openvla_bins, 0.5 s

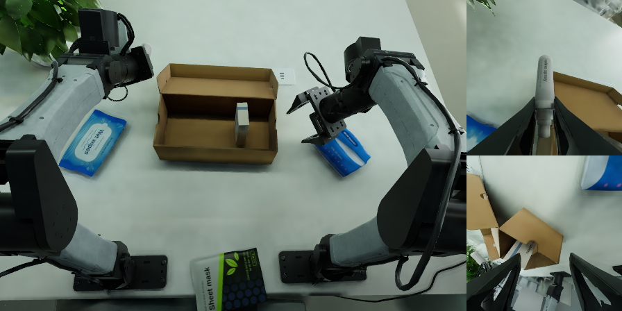R 156 -72 660, -51 25 82, 45 89 1, 73. L -222 -216 679, 9 -34 94, 96 -23 -17, 27. Camera 699, 5 -38 -92

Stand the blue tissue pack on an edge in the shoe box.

168 145 133 178 131 73 194 170 134 100 88 148 74 55
